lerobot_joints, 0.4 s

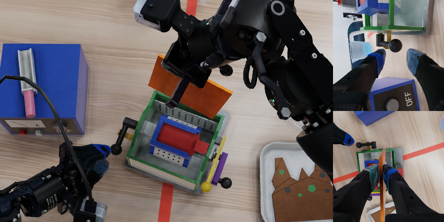R joints 64 22 -56 77 69 25 -79, 351 15 257, 10 48 -87, 95 -32 -6, 4. L joints 5 -39 38 76 51 12 -19, 256 107 71, 66 -61 -44, -47 11 -87, 28. Camera 57 -20 913, 33 4 -94, 13 -99 0
{"right_j1.pos": 63.8, "right_j2.pos": 21.9, "right_j3.pos": -56.1, "right_j4.pos": 77.0, "right_j5.pos": 68.9, "right_j6.pos": 24.6, "right_j7.pos": -79.4, "right_grip.pos": 5, "left_j1.pos": 5.3, "left_j2.pos": -39.1, "left_j3.pos": 37.7, "left_j4.pos": 76.2, "left_j5.pos": 51.1, "left_j6.pos": 12.1, "left_j7.pos": -18.5, "left_grip.pos": 31}

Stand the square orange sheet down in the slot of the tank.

{"right_j1.pos": 64.6, "right_j2.pos": 21.2, "right_j3.pos": -63.2, "right_j4.pos": 73.7, "right_j5.pos": 64.8, "right_j6.pos": 28.5, "right_j7.pos": -72.5, "right_grip.pos": 0, "left_j1.pos": 5.3, "left_j2.pos": -39.1, "left_j3.pos": 37.7, "left_j4.pos": 76.2, "left_j5.pos": 51.1, "left_j6.pos": 12.1, "left_j7.pos": -18.5, "left_grip.pos": 31}
